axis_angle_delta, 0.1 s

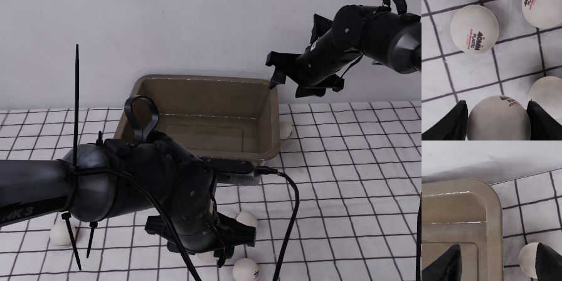R 557 -115 129, 49 27 -83, -9 -93 -36, 49. L 256 36 72, 14 -15 -98, -20 -97 12, 39. Camera 18 23 549, 69 2 -73, 0 -100 -2

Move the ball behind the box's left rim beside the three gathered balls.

right position: 0.0 0.0 0.0; gripper: 5.0
left position: 0.1 0.0 -0.3; rotation: -0.15 0.16 0.97 25.5; gripper: 3.8
